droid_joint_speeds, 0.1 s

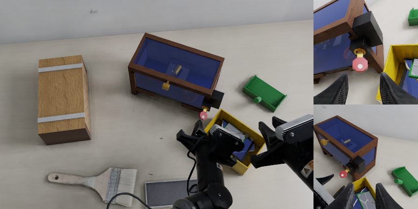R joints 15 45 -35 0 25 0, 260 -236 275, 85 22 -47, 25 -97 -1, 25. L joints -70 130 -87 83 52 -88, 331 -134 120, 89 -16 -42, -36 -80 -47, 38. Camera 4 33 950, 44 -6 -89, -13 -99 0

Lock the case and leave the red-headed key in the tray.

[0.00, 0.00, 0.00, 0.00, 0.00, 0.00, 0.74, -0.01, 0.03, -0.04, -0.02, 0.03, 0.05, 0.62]
